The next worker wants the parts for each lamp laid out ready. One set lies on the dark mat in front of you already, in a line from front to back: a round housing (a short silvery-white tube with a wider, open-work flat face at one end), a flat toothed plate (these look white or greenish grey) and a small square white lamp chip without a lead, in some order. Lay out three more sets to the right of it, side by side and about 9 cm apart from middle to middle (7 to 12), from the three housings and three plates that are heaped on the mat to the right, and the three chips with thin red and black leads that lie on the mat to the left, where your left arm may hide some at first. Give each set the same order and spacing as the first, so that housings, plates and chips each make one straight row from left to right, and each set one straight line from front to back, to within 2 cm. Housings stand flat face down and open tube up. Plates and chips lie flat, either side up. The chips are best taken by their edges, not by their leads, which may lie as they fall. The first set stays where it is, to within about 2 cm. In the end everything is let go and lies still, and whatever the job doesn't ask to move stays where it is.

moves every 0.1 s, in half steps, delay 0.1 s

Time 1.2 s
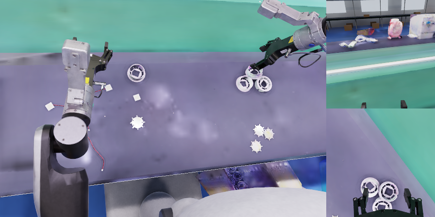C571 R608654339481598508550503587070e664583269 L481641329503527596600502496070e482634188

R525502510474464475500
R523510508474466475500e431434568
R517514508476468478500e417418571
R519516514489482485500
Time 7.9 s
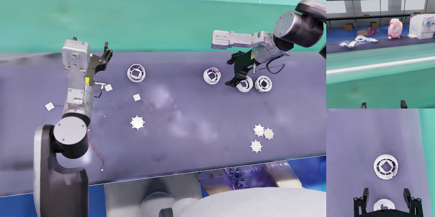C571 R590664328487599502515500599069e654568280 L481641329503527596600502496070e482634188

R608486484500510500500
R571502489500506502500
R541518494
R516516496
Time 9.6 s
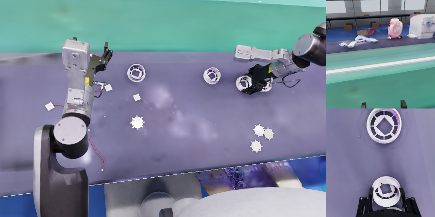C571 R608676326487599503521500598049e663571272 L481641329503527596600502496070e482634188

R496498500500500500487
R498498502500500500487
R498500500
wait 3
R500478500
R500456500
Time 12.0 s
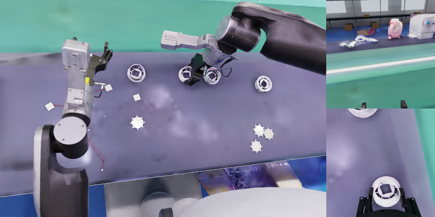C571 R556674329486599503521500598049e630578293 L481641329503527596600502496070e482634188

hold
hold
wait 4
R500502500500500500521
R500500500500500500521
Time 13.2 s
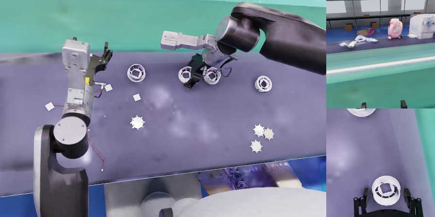C571 R556675329487599503521500598068e630578293 L481641329503527596600502496070e482634188

hold
R500478500
R500458500
R526446484498502498487
R553448467498504496487e554456483
R583470452498506496491e579462469
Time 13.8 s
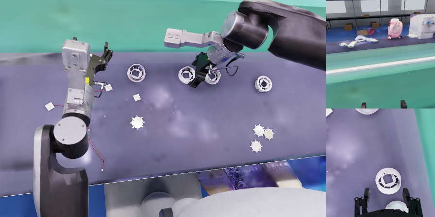C571 R559668326488599502521501598062e634575292 L481641329503527596600502496070e482634188

R602488443500506496500
R611498434498506496500
R609498432498506496500
R609498434499508494500e583470433
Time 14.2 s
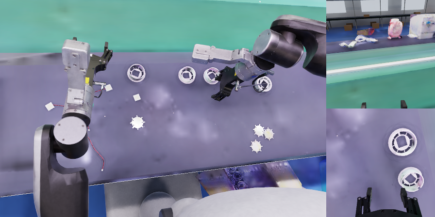C571 R579665314491600502524500597057e651570283 L481641329503527596600502496070e482634188

R607498432499508494500e577466427
R606494436499506494500
R604494435498506496500
R605496432498508496500
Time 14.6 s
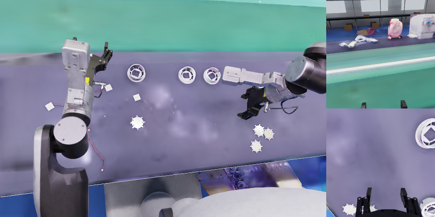C571 R600665300496600501528500596057e666566268 L481641329503527596600502496070e482634188

R603496431498508498500
R597496433498508498500
R588496438498508498500
R554512459500508500500
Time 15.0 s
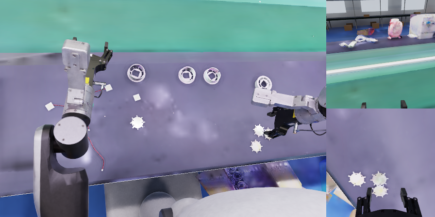C571 R622665287501600500530500595057e678567245 L481641329503527596600502496070e482634188

R524526478500506502500
R511520489
R507508495
hold
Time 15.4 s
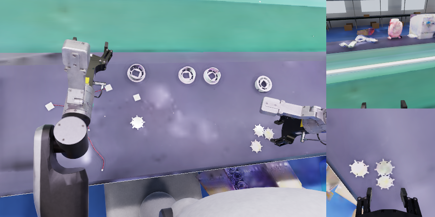C571 R627668283500600500533500594057e680571234 L481641329503527596600502496070e482634188

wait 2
R500520498
R498538498
R500540496
R502534496
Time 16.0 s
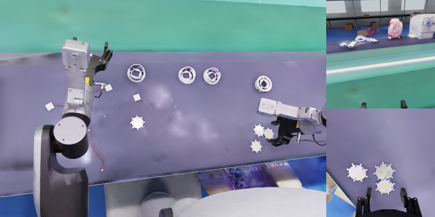C571 R627673283500600500534500594057e680570237 L481641329503527596600502496070e482634188

R502524498
R502516496
R500508498500500500471
R500504498500500500471
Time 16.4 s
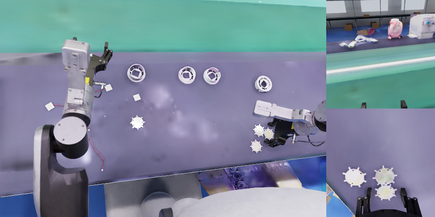C571 R627677283500600500533500594048e679569241 L481641329503527596600502496070e482634188

R500500500500500500481
R500500500500500500489
R500500500500500500489
R500500500500500500489
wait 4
R500478500
R500456500
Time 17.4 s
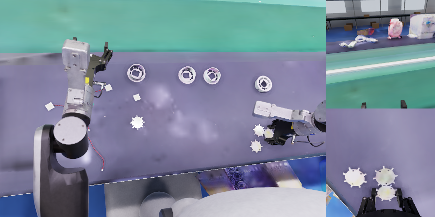C571 R627677282500600500533500594040e679569240 L481641329503527596600502496070e482634188

R471438507
R447430509
R410454514502496500490
R384482515502494500490
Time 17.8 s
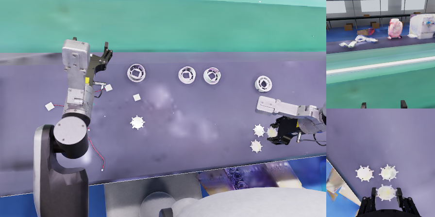C571 R620666282500600499535501594040e678569242 L481641329503527596600502496070e482634188

R369498510500492498490e428480664
R357504505498492498490e408502662
R347504502498492498490e389508658
R345504502498492500490e370504646
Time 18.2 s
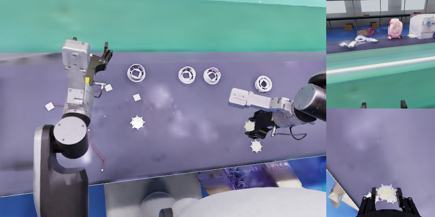C571 R599664285500600500534500594040e667565266 L481641329503527596600502496070e482634188

R347502504500494500490e357492629
R361500507502494498490
R371500510502494498490
R368498512502494500490
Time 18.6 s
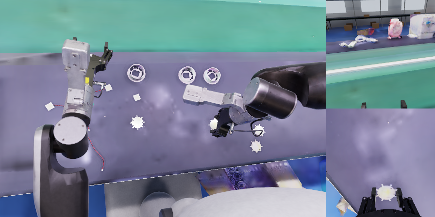C571 R571665286501600499532501595040e641564289 L481641329503527596600502496070e482634188

R369500508e362482539
R369500506e361482525
R395518508502494500490
R417540506
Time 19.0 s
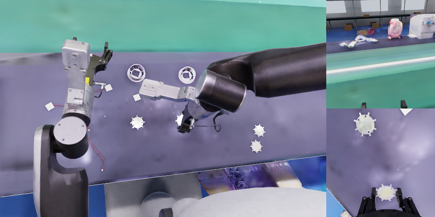C571 R545666288500600500530500595040e616563296 L481641329503527596600502496070e482634188

R458552496
R485550493e472526499
R501538494e484514499
R502526498
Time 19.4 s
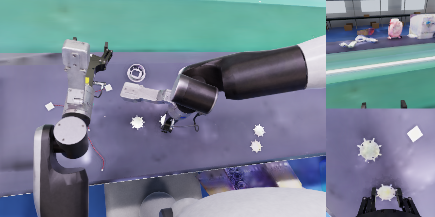C571 R538674289500600500529500596040e606568297 L481641329503527596600502496070e482634188

R500512498
R500504496
hold
hold
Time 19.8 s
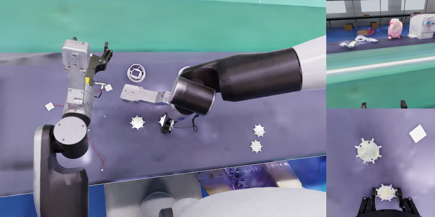C571 R538677289500600500529500596040e605569297 L481641329503527596600502496070e482634188

R498500498500500500517
R498500498500500500517
R500500498500500500513
hold
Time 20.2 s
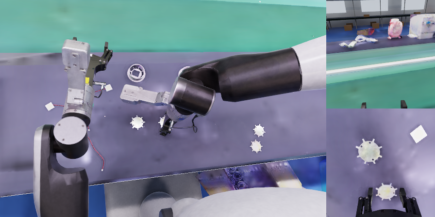C571 R538677288500600500529500596054e604569297 L481641329503527596600502496070e482634188

hold
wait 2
R500480502
R500458502500502500500
R522438504502512500500
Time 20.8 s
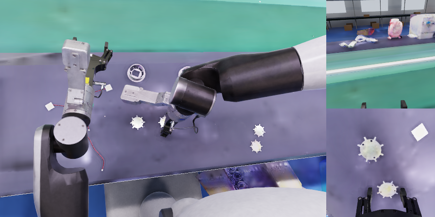C571 R538675288500600499530501596055e606567297 L481641329503527596600502496070e482634188

R544432504502522500500
R582456506502526500500
R610484504502524500500
R627498498500526500500
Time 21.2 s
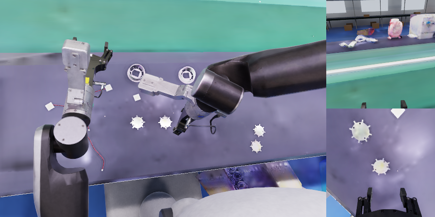C571 R549665287500600500543500590055e617559295 L481641329503527596600502496070e482634188

R625498498500526500500
R625498498500526500500
R623498497500526500500
R623498495500528500500e638524417
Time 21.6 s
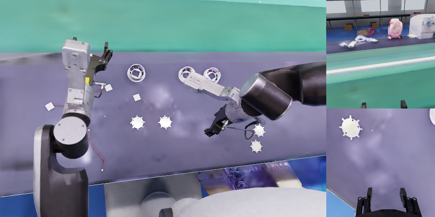C571 R575665286500600500558500581055e641557287 L481641329503527596600502496070e482634188

R623498495500528500500e636534396
R621500491500528502500
R623500493500528502500
R615498495500528502500
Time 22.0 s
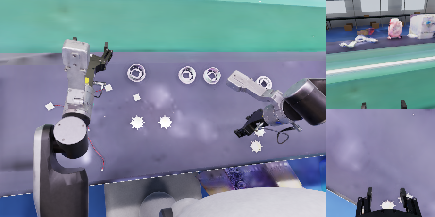C571 R600665286501600500571499570055e666562268 L481641329503527596600502496070e482634188

R607498496500526502500
R569512496500518502500e536532411
R536528499500512502500
R515524493
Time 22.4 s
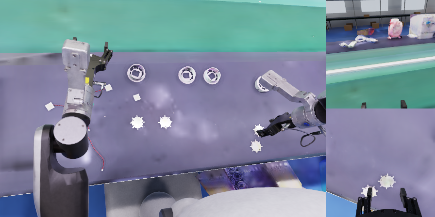C571 R617666286500600501581500559055e678567247 L481641329503527596600502496070e482634188

R507508495
hold
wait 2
R500520500
R500538500
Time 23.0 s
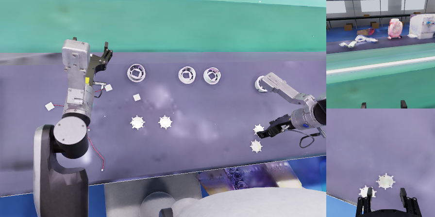C571 R619669285500600500582500558055e678568246 L481641329503527596600502496070e482634188

R502542496
R500536496
R500524498
R500516496
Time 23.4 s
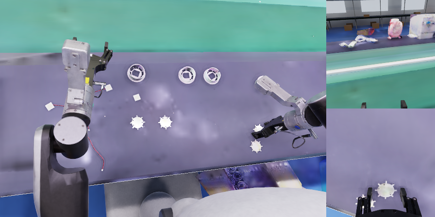C571 R619676285500600500582500558055e676569250 L481641329503527596600502496070e482634188

R500508498500500500473
R500504498500500500473
R500502500500498500481
R504502502500500498492
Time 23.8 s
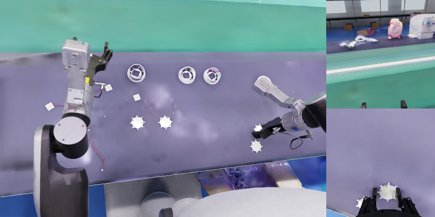C571 R618677285499600500581501558033e676569251 L481641329503527596600502496070e482634188

hold
hold
hold
hold
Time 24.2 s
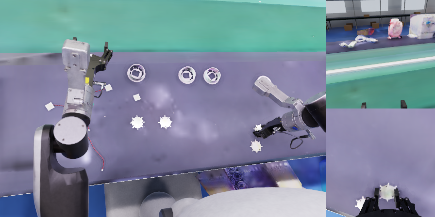C571 R618677285500600500581500558029e676569251 L481641329503527596600502496070e482634188

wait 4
R500500500500500500527
R500500500500500500527
R500502498500500502521
R491502491498500504507
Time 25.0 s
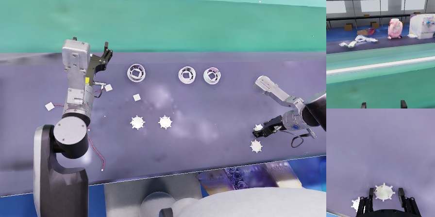C571 R620677286502600501581498558050e676569251 L481641329503527596600502496070e482634188

R487502489
R487502489
R489502489
R491482489
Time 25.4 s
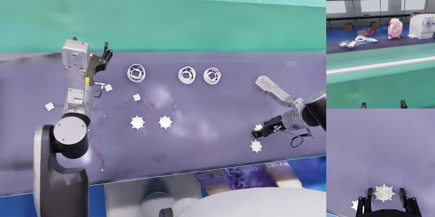C571 R619677286501600501581499558054e676569251 L481641329503527596600502496070e482634188

R494462495
R497452506
R497452508
R497470508
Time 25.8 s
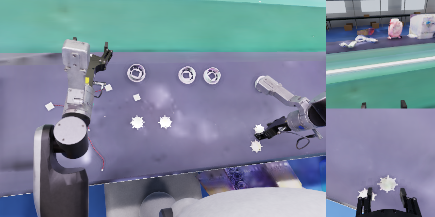C571 R619671284501600499581500558054e677568248 L481641329503527596600502496070e482634188

R497488508
R500496504
R500496504
R498496504
hold
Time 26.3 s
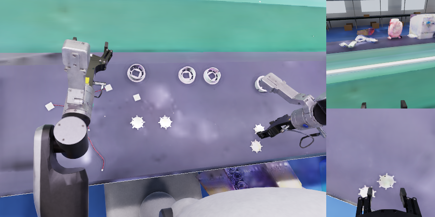C571 R619668285500600500581500558054e678568246 L481641329503527596600502496070e482634188

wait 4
R502520502
R504540502
R505544494
R503538492
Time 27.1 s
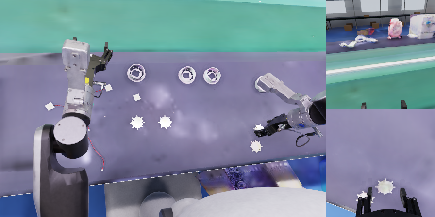C571 R619673286500600501581500558054e677568248 L481641329503527596600502496070e482634188

R503528494
R503520494
R503510494498500500473
R502506496498500500473e502508496
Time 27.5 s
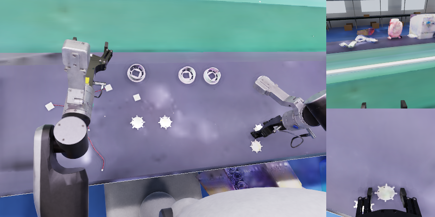C571 R619677286500600500581500558051e676569251 L481641329503527596600502496070e482634188

R502504496498500500481
R505504494498500500495
R505504494
R504504496
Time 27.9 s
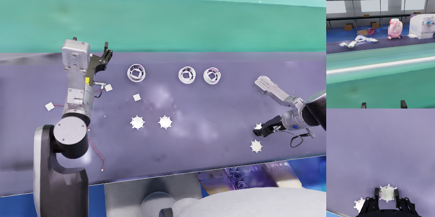C571 R619677286499600500581500559028e676570250 L481641329503527596600502496070e482634188

R502502496
R502502496
R502502496
R502502496
R502502496
R502502496
R502502496
R502502496
R502502496
R502502496
R502502496
R502502496
R502502496
R502502496
R502502496500500498527
R502502496500500498527
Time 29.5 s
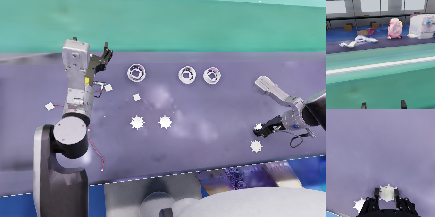C571 R619677286500600500581500559031e676570250 L481641329503527596600502496070e482634188

R501502494498500500521
R491504487496500504507
R487504485495500506500
R487504485495500506500
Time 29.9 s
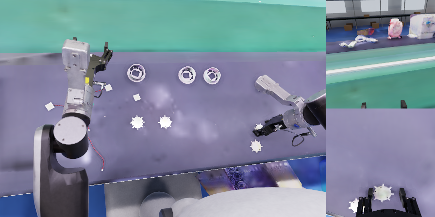C571 R621677287502600502581497558052e676570250 L481641329503527596600502496070e482634188

R487504485496500504500
R487484485
R487466485
R494454499
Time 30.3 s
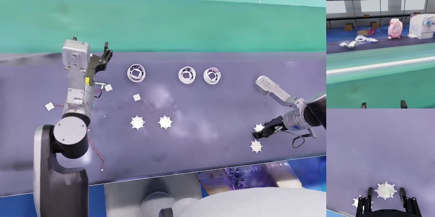C571 R620676285501600499581500558054e677570249 L481641329503527596600502496070e482634188

R497450512
R495468510
R495486510
R495496506
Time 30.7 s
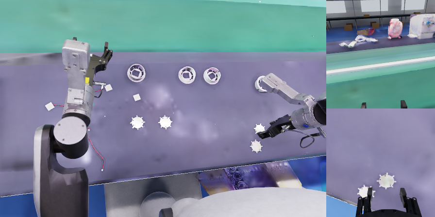C571 R620669285501600499581500558054e678569245 L481641329503527596600502496070e482634188

R497496506
R497496506
R497496506
R498496504
hold
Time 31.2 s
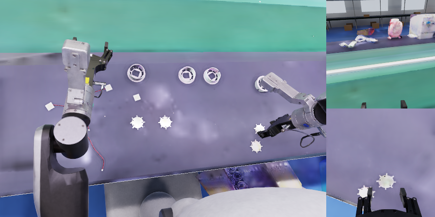C571 R619669285500600500581500558054e678569245 L481641329503527596600502496070e482634188

hold
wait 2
R500520500
R502540502
R505546494
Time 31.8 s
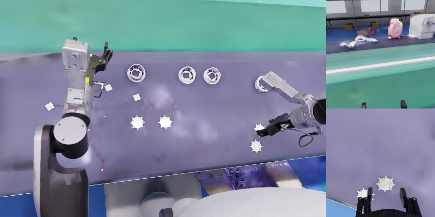C571 R619670286500600501581500558054e678569246 L481641329503527596600502496070e482634188

R503540492
R501528494
R501518494
R502510496
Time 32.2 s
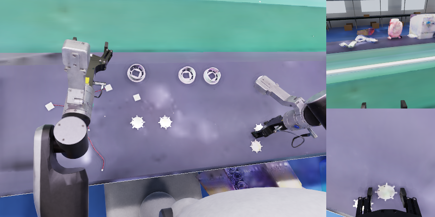C571 R619677286500600500581500558054e677570250 L481641329503527596600502496070e482634188

R502506496
hold
hold
hold
hold
hold
hold
R500504498
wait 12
R502504498
R502502498500500500495
R502502498500500500495
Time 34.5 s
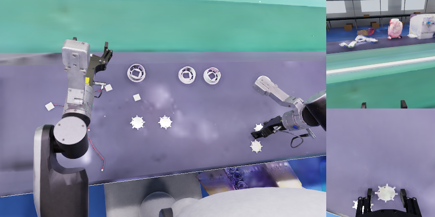C571 R619677286500600500581500559054e676570250 L481641329503527596600502496070e482634188

R502502498500502500495
R504502500500502500495
R504502500500500498495
R504502500500500498495
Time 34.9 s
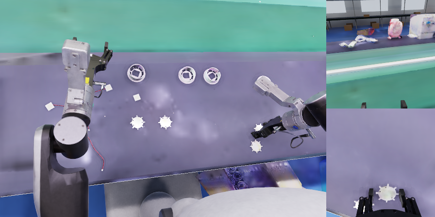C571 R619677286499600500581501558049e676570250 L481641329503527596600502496070e482634188

R504502500500500498495
R506502501500500498495
R506502501500500498495
R506502501500500498495
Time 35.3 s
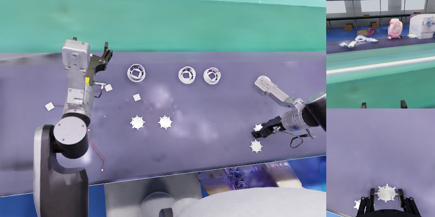C571 R619677285499600500581501558044e676570250 L481641329503527596600502496070e482634188

R506502501500500498495
R506502501500500498495
R506502501500500498495
R506502501500500498508
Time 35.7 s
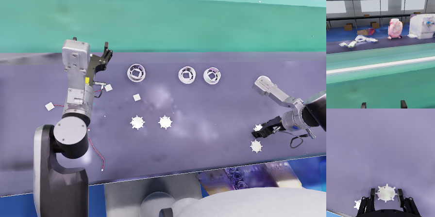C571 R619677285499600500581501558043e676570250 L481641329503527596600502496070e482634188

R506502501
R506502501
R506502501
R506478501
R506452501500498498500
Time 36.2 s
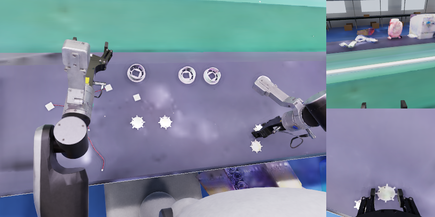C571 R619677285500600499581500559043e676570250 L481641329503527596600502496070e482634188

R465434509502488502500
R430432514502480502500
R392458514504476502500
R370484516504474500500
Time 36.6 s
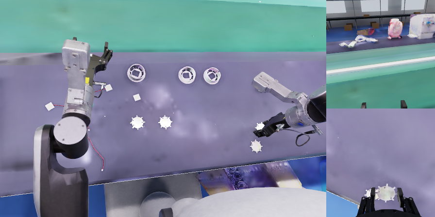C571 R611666286500600499576501565043e674568254 L481641329503527596600502496070e482634188

R361496509500472500500
R361498509500474500500
R361500509502474500500
R361500509502474500500
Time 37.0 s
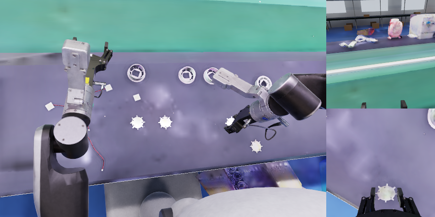C571 R584665288500600499565501576043e655566279 L481641329503527596600502496070e482634188

R373512506500476500500
R387526505500480500500
R434546498500488500500
R474558496
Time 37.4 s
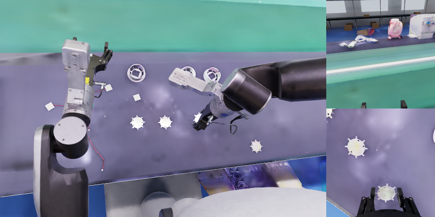C571 R561669290500600501554500584043e633568293 L481641329503527596600502496070e482634188

R499548494
R501530492
R498512496
R498504498
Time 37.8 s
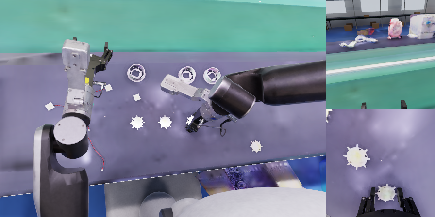C571 R560677290500600500553500585043e629573294 L481641329503527596600502496070e482634188

hold
hold
hold
R500500498498500500514
R500500498500500500513
